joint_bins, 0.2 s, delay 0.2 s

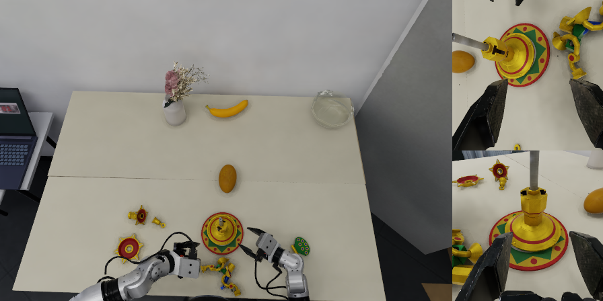R joints -11 -28 -1 -11 17 21 57, 288 -81 82, 49 83 -26, 87 -50 2, 51. L joints -47 85 -36 -52 -34 39 -34, 223 69 128, 33 -58 -75, -89 8 -45, 56. Camera 72 -42 1107, 46 3 -89, 3 -100 -2

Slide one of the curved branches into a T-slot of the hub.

130 120 113 114 138 151 127 161 116 119 116 123 139 140 120 179
